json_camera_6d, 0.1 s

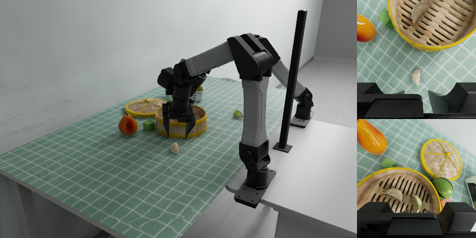R 29 -35 1400, -51 64 58, 15 -60 79, 44. L -5 61 1156, -13 78 61, 99 5 14, 62. Camera 594, 0 -91 -41
{"right": {"position": [0.029, -0.035, 1.400], "rotation": [-0.848, -0.487, -0.207, 0.149, -0.595, 0.790], "gripper": 0.044}, "left": {"position": [-0.005, 0.061, 1.156], "rotation": [-0.083, -0.619, 0.781, 0.989, 0.047, 0.143], "gripper": 0.062}}

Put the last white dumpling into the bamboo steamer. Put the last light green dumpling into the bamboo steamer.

{"right": {"position": [0.051, -0.087, 1.383], "rotation": [-0.777, -0.619, -0.116, 0.267, -0.491, 0.830], "gripper": 0.063}, "left": {"position": [-0.005, 0.058, 1.155], "rotation": [-0.082, -0.627, 0.775, 0.987, 0.055, 0.148], "gripper": 0.062}}
